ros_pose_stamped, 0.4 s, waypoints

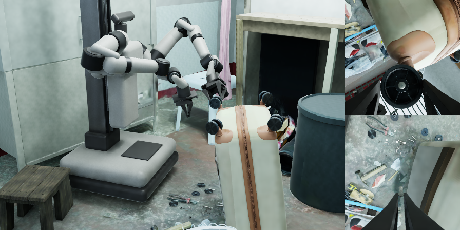R 377 -157 488, 15 13 -98, 88 43 19, 7. L 468 -27 525, 37 -75 -55, 84 2 54, 50. Camera 881 -1712 1081, -33 88 -34, 94 35 0
right_pose: {position: {x: 0.3771, y: -0.1574, z: 0.4875}, orientation: {x: 0.524, y: 0.845, z: 0.097, w: 0.029}}
right_gripper: {position: 0.0069}
left_pose: {position: {x: 0.4685, y: -0.0266, z: 0.5245}, orientation: {x: 0.694, y: 0.542, z: -0.094, w: 0.465}}
left_gripper: {position: 0.0504}

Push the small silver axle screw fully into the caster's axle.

right_pose: {position: {x: 0.3939, y: -0.1526, z: 0.5120}, orientation: {x: 0.546, y: 0.825, z: 0.139, w: 0.043}}
right_gripper: {position: 0.0031}
left_pose: {position: {x: 0.4655, y: -0.0276, z: 0.5235}, orientation: {x: 0.692, y: 0.546, z: -0.097, w: 0.462}}
left_gripper: {position: 0.0465}
